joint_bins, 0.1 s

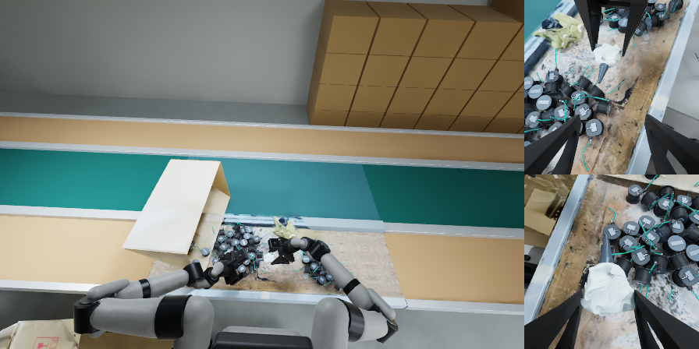R joints -17 47 -33 -114 1 14 -71, 402 -40 114, -15 69 -71, 98 22 1, 51. L joints -44 77 -77 -132 38 12 -7, 335 77 160, 37 -65 -66, -89 -44 -7, 65. Camera -71 9 1165, 68 1 -74, 4 -100 2

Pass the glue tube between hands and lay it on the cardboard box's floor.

123 122 126 135 125 120 116 126 134 125 128 130 127 118 134 186
